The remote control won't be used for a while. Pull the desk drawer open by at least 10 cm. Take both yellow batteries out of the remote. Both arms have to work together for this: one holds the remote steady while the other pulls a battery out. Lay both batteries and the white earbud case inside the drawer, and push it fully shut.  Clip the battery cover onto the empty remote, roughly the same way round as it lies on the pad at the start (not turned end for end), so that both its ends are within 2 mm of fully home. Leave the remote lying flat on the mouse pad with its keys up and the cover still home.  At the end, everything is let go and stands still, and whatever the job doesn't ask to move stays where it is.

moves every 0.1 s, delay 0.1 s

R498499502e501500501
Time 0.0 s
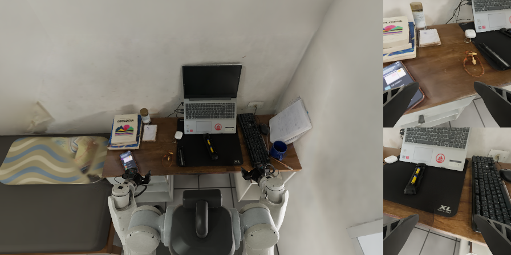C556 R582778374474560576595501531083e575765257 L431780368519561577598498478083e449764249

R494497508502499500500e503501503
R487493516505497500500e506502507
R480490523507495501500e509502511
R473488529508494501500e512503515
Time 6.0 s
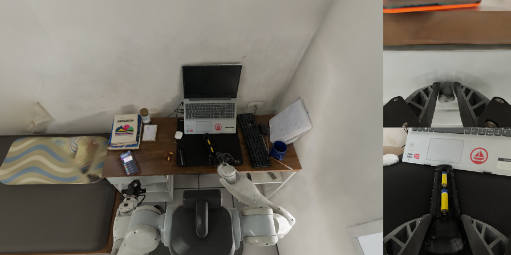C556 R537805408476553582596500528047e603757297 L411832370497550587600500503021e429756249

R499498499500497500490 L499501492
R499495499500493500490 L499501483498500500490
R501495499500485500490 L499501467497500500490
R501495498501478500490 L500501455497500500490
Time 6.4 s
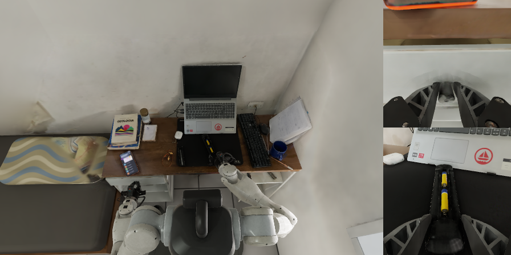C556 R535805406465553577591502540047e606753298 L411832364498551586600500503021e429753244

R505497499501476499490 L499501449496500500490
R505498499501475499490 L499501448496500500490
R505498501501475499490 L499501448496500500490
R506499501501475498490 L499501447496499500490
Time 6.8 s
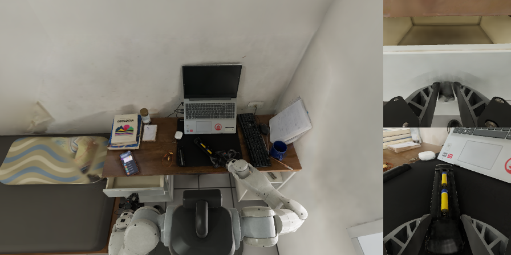C556 R535804404441553561573502569047e613746302 L412832346498555584600500503021e430745234

R505498501501475499490 L499501448496499500490
R506499501501476499490 L499501449496500500490
R505499502501476499490 L499501463497500500490
R504499501500475499490 L499501475
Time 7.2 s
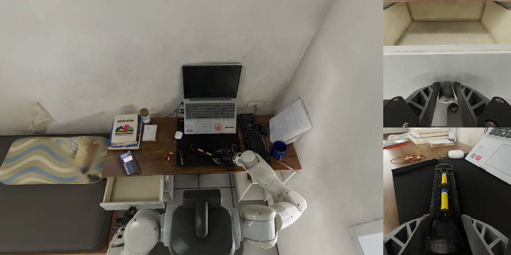C556 R536804403422553534541501591047e611742312 L412832326498559581600500503021e433735224

R504499502501476500490 L499501487498500500522
R504501503501477500490 L499501494499500500522
R504504503500485499490 L499499499500500500515
R504503505500493499490
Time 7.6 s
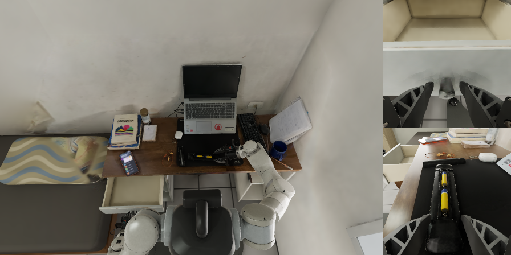C556 R537805401415553503504501600047e602741326 L412833321498560580600499503041e433733222

R503502502500497500490
hold
hold
hold
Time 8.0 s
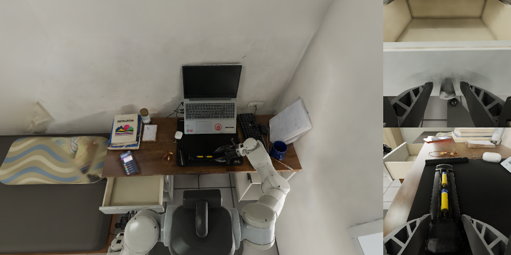C556 R537805402415553501501501600047e599740329 L412832321498560580600500503041e434731221

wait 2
L500494496
L500488491
L501471488502501500500
L501456489503502500500
L503447499505505500500
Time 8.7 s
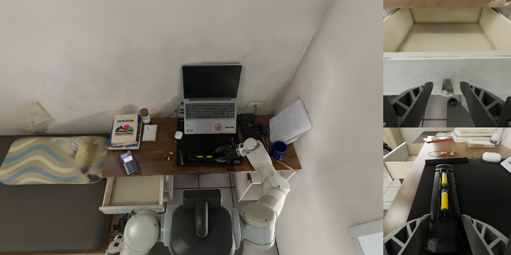C556 R537805402415553501501501600047e599740329 L412821316499559581600499502041e435724218

L506442509507507500500e515474486
L514454525505509500500e513494493
L521468538503510500500
L529476552503512500511
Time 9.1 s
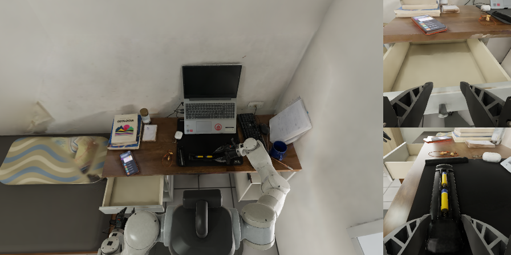C556 R537805402415553501501501600047e599740329 L416804323508554584600499491041e437718215

L533482557502513500511e480530519
L535484559502514500513e478536526
L535484560503514500508
L535485559502512500511
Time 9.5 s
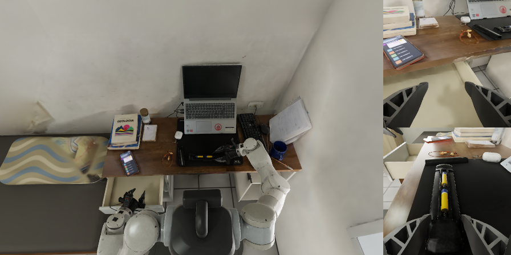C556 R537805402415553501501501600047e599740329 L430796350526552581595500470059e425730226

L534487558501510499507
L534490559501508500508
L532493560501505501505
L533495559
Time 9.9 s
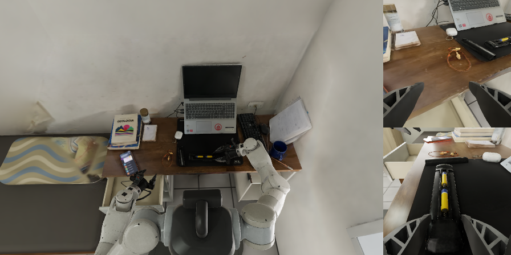C556 R537805402415553501501501600047e599740329 L442792372535551578591500460069e415741244

L533497559499500500500
L533499560498497500500
L533499561499495501500
L534500560499495501500
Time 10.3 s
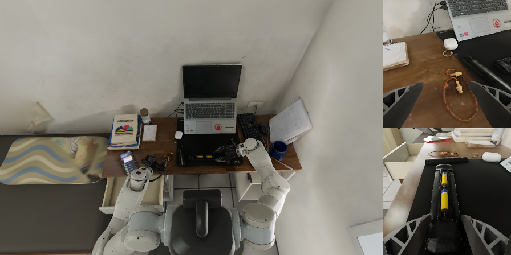C556 R537805402415553501501501600047e599740329 L455791397533553578592499461070e417755270

L533501560499495501500
L532504560497495502500
L532506559495496502500
L528510553493497503500
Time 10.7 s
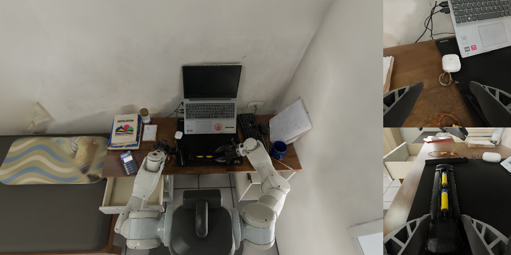C556 R537805402415553501501501600047e599740329 L469792422527556578595499468070e431763296

L524515546491498504500
L515512531493499503500e517484540
L508508519496500502500e507486526
L501506509
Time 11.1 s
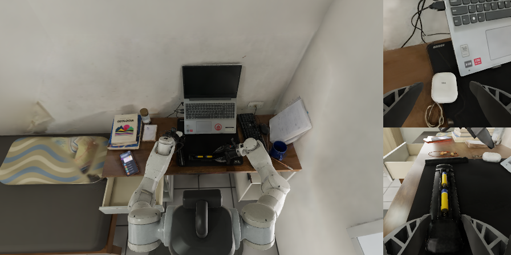C556 R537805402415553501501501600047e599740329 L477797440523565572596500470070e441759317

L501501503
hold
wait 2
L502504503500499500495
L502509506500497500495
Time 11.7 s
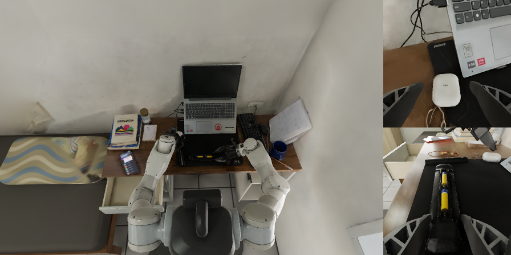C556 R538805402415553501501501600047e599740329 L478798441522565572596499471068e443758319

L501514507500496501495
L500517507500497501500
L500517504
L499514502
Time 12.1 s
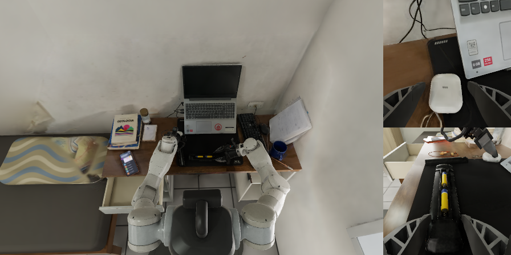C556 R538805402415553501501501600047e599740329 L478803443519565573597500475064e446758320

L500508501500500500467
L501502501500500500467
L500500501500500500481
L500500500500500501484
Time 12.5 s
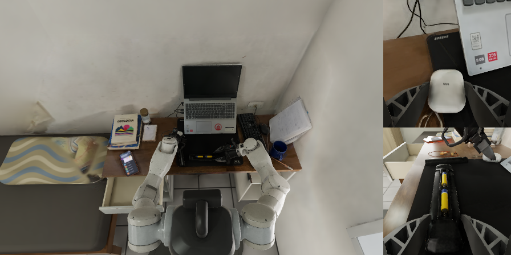C556 R538805402415553501501501600047e599740329 L478806444519566573597499475047e446758320

L500500500500500501484
L500500500500500500484
L499492499502500500490
L499485499503500499490
L495472496506499498490
L492462493509499497490
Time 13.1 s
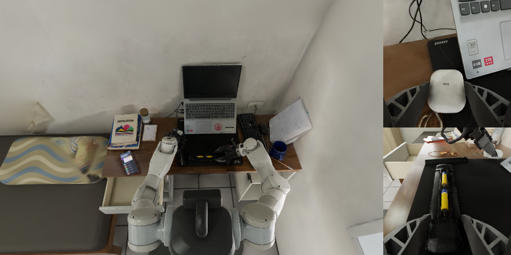C556 R538805402415553501501501600047e599740329 L477800443520562576597500475047e444759317

L483472480506498498490
L475485470502497499490
L466495457499497500490
L459497450499496500490
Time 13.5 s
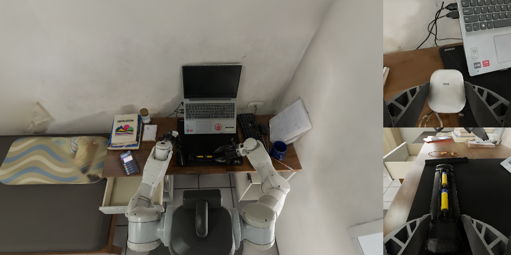C556 R538805402415553501501501600047e599740329 L470792433518558579598500478047e438762306

L456500447498495500490
L458500446498495500490
L457500446498495501490e467489446
L457501446497496501490e466481446
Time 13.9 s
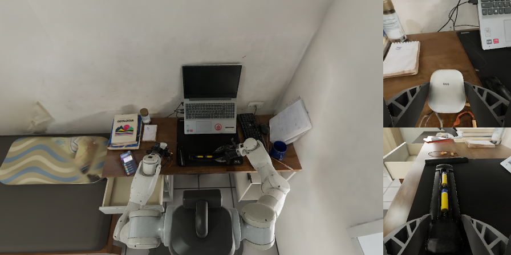C556 R538805402415553501501501600047e599740329 L450794407512562578599499486047e426762281

L456499447498496501490
L457500446498495500490
L457501446498495501490
L457501446497496501490e486463446
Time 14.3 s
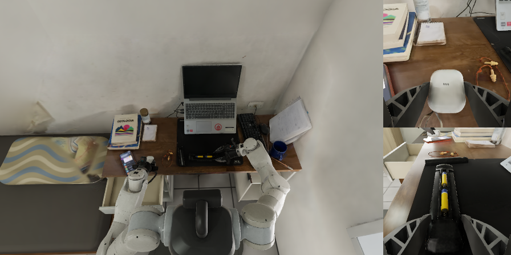C556 R538805402415553501501501600047e599740329 L432794384506564576600499493047e418752257

L457502446497496501490e491460448
L456502446497495501490
L460515453496497501490
L463526462495498501490
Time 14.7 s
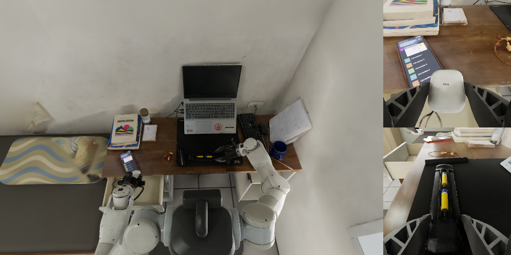C556 R538805402415553501501501600047e599740329 L415797362502568574600499498047e416739240

L468546476492500501490
L473560489491503501490
L482563496488503501490
L488563497485502502490
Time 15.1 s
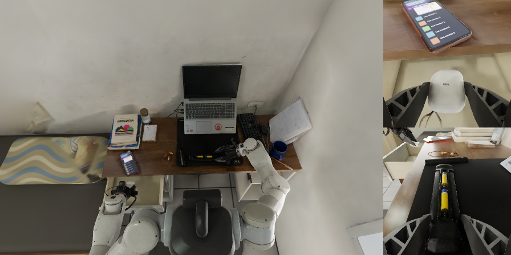C556 R538805402415553501501501600047e599740329 L405819355503577563600499495047e413737242

L494548500488501502490
L496536499491500501490
L498526500495500500490
L498520500497500501490
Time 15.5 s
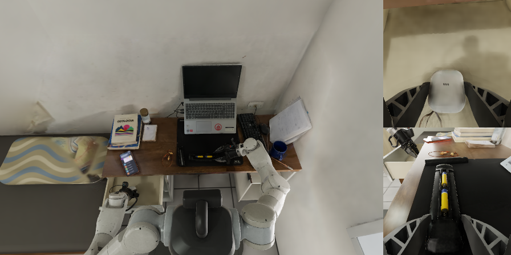C556 R538805402415553501501501600047e599740329 L404836355504585552600499494047e410742252

L499510500499500501514
L499503500500499500514
L499501500500499500510
hold
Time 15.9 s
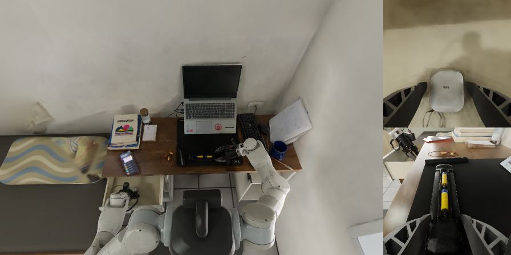C556 R538805402415553501501501600047e599740329 L404839354503586551600500495059e410743254

hold
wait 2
L500491500
L500482500
L501462502505500500493
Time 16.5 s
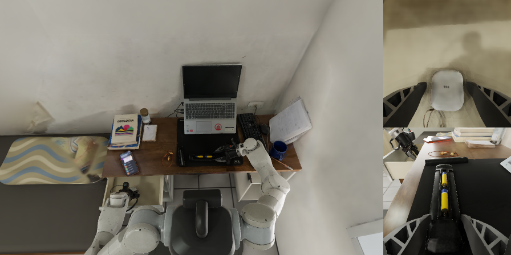C556 R538805402415553501501501600047e599740329 L404835354503586551600500495060e410742251

L504446501509499500493
L508435500513498500483
L511429500516497499486
L520439506515500498481
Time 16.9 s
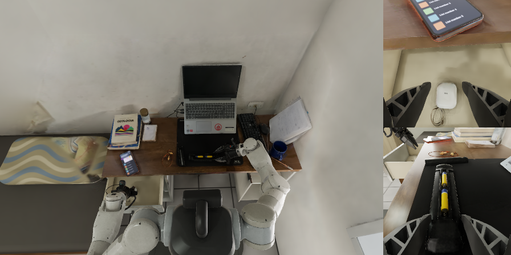C556 R538805402415553501501501600047e599740329 L405814354501578563600500498044e412736242

L529450513513504499487
L545468523510510498494
L556482530508515498500
L563490534508518498500
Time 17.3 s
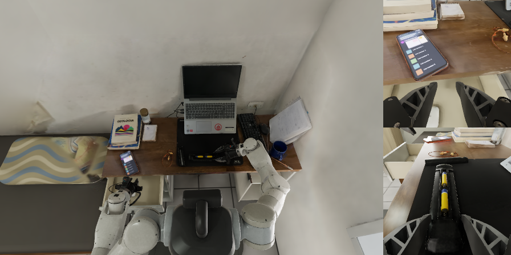C556 R538805402415553501501501600047e599740329 L423796364511565575599499486029e414735240

L564493535507518498500
L563495535506519499500
L563495535506519499500
L561496531503522501500
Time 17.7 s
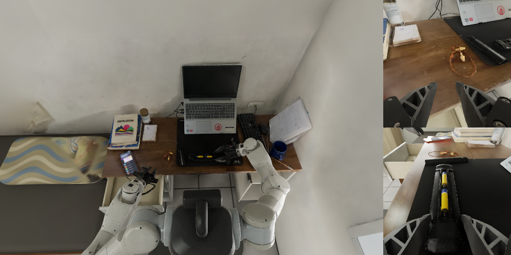C556 R538805402415553501501501600047e599740329 L447794377531558575593499463029e408740255

L560497528501525504500
L552497524499525507500
L547499519497525507500
L540498517497525508500
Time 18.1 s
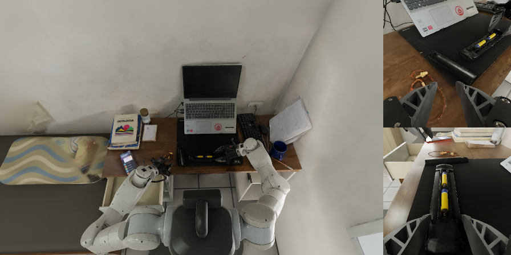C556 R538805402415553501501501600047e599740329 L474793389555562556569503428029e406745282

L537499515496525509500
L536499514496524509500
L535500514496524509500
L535501513496524509500
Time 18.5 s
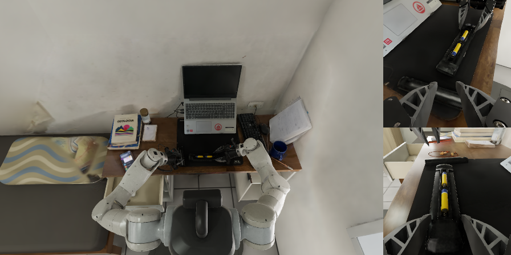C556 R538805402415553501501501600047e599740329 L488793394562572531541505409029e411745304

L535500514496523509500
L537504514496521509500
L538508515497518508500
L528511510498510504500
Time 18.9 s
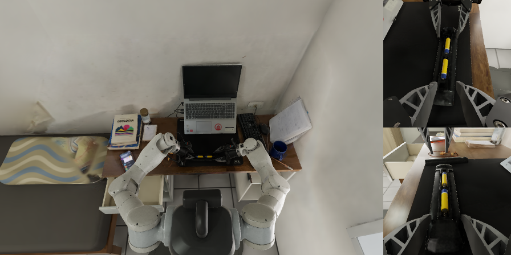C556 R538805402415553501501501600047e599740329 L507795399559581503504501400029e425740327

L516511508499503502500
L505508503
L502501501
hold
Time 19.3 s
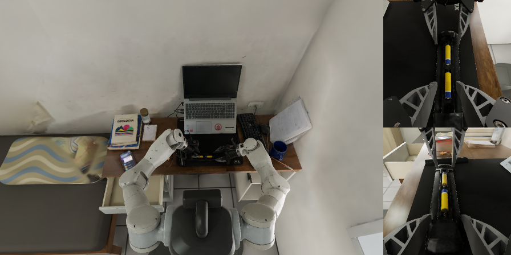C556 R538805402415553501501501600047e599740329 L512797401557582501501500400029e433739333

hold
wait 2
L502506499500500500491
L504511498500500500491
L505515497499500500492
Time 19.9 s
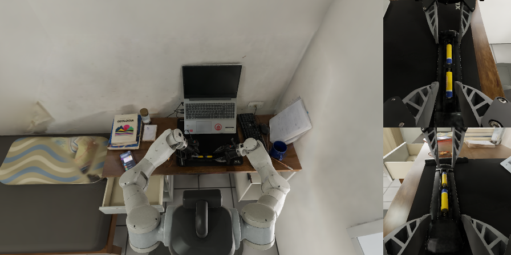C556 R538805402415553501501501600047e599740329 L512798402557582501501500400023e434739333

L504515498
L502513499
L501512499
L501508499500500500483
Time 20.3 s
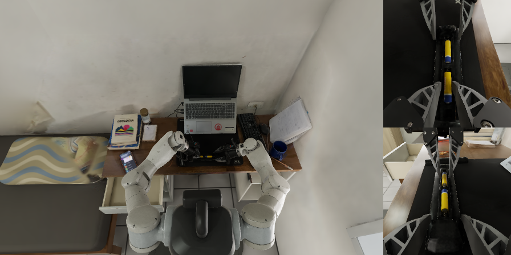C556 R538805402415553501501501600047e599740329 L513804401557582501501500400017e436741333

L501504498500500500483
L500501499500500500491
L500502499500500500491
L500502499500500500491
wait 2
L500496499
L500492499
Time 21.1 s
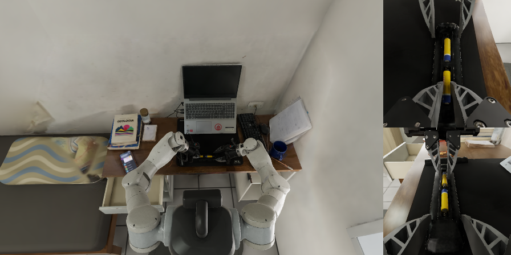C556 R538805402415553501501501600047e599740329 L514804401557582501501500400010e436741333

L499486500500496500491
L498481502500492500491
L490477501501485499491
L485474498501479498491
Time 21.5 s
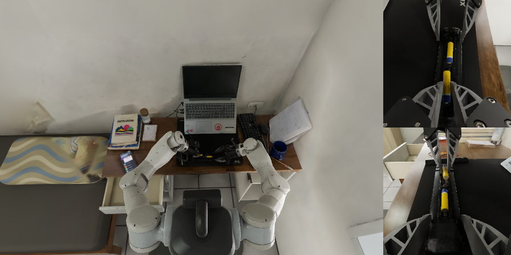C556 R537805402415552501501501600047e599740329 L512799401556582506511500401010e432742330

L472481494502477496491
L463489491504477494491
L453497488504476494491
L454496487504477493491
